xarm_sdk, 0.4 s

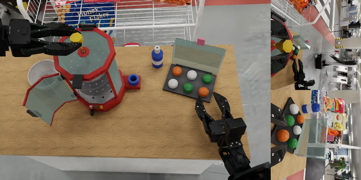R 505 -382 43, 96 18 -22, 19 -98 0, 47. L 562 3 318, 18 -92 -36, -98 -20 0, 31. Camera 151 -204 851, 43 8 -90, 1 -100 -9
right.set_servo_cartesian([505.4, -382.1, 43.2, 179.5, -77.2, 11.2])
right.set_gripper_position(445)
left.set_servo_cartesian([561.8, 2.7, 318.4, 179.8, -69.0, -78.4])
left.set_gripper_position(291)

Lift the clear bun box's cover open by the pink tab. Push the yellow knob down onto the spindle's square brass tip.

right.set_servo_cartesian([503.7, -381.8, 41.3, 179.4, -77.0, 11.3])
right.set_gripper_position(452)
left.set_servo_cartesian([563.5, -0.4, 309.8, 179.7, -69.0, -78.1])
left.set_gripper_position(168)
